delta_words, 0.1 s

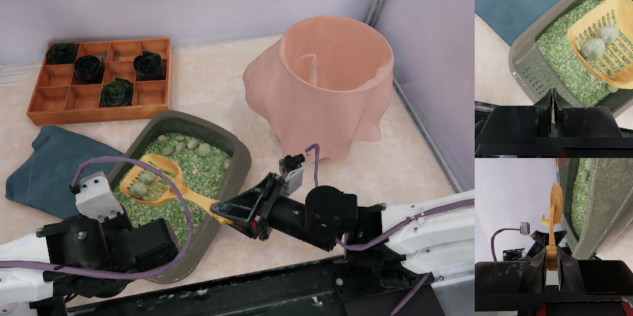R -31 554 245, -87 14 47, 13 99 -6, 16. L -212 619 217, -25 68 69, 91 -7 40, 0. Camera 716, 0 85 53, 100 0 0

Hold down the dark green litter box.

R right 6 down 6 away 9 cw 3 tipright 4 close 16 L left 7 down 25 near 15 tipnear 5 tipleft 2
